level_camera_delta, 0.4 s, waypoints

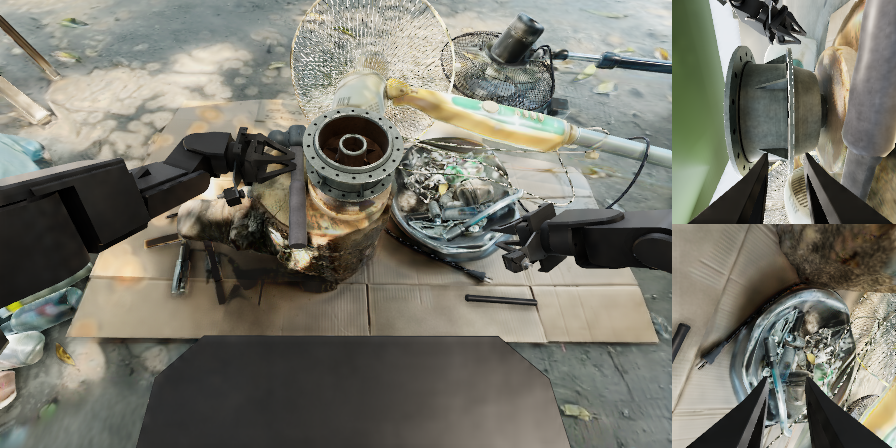R 314 510 263, -41 80 44, -36 -58 73, 28. L -90 439 390, 100 5 -5, -5 100 1, 27. Base. Camera 760, 0 87 50, 100 0 0

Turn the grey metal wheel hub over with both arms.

R448472544522470530502 L500500500500500500501 B500500500
